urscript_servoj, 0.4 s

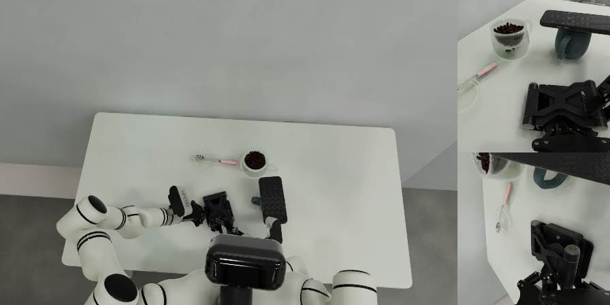R joints -10 123 -139 -80 35 12 74, 267 47 55, 54 62 -57, -64 -15 -76, 34. L joints -51 -89 17 -64 -66 -26 172, 316 87 32, 25 -63 -74, -93 -36 -1, 0. Camera -32 2 1367, 40 0 -92, -2 -100 -1
servoj([-0.1814, 2.1465, -2.4314, -1.3921, 0.6106, 0.2045, 1.2999]) # right
rq_move(116) # right
servoj([-0.8927, -1.5548, 0.3008, -1.1111, -1.1558, -0.4481, 3.0102]) # left
rq_move(255) # left

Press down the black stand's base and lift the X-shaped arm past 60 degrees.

servoj([-0.1892, 2.1551, -2.4255, -1.4115, 0.6038, 0.2036, 1.2976]) # right
rq_move(118) # right
servoj([-0.8907, -1.5576, 0.3125, -1.1117, -1.1588, -0.4280, 3.0040]) # left
